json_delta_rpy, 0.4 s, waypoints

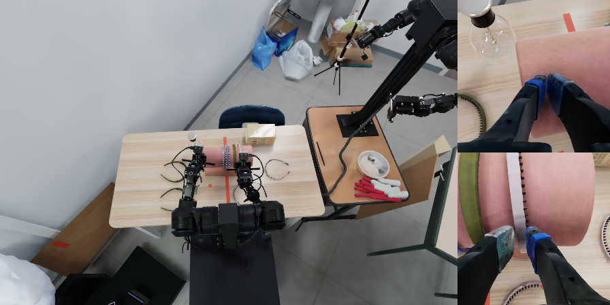R 350 -91 188, 77 -2 -64, -3 -100 0, 9. L 393 116 213, 78 -17 -60, -21 -98 0, 1. Camera -179 3 1316, 46 -2 -89, -6 -100 -1

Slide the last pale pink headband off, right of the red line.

{"right": {"position": {"x": -0.6, "y": -23.8, "z": 1.1}, "rotation": {"roll": 0.1, "pitch": 0.0, "yaw": 0.1}, "grip": 0.00}, "left": {"position": {"x": -4.1, "y": 1.3, "z": -8.7}, "rotation": {"roll": 0.3, "pitch": 1.8, "yaw": 0.0}, "grip": 0.00}}
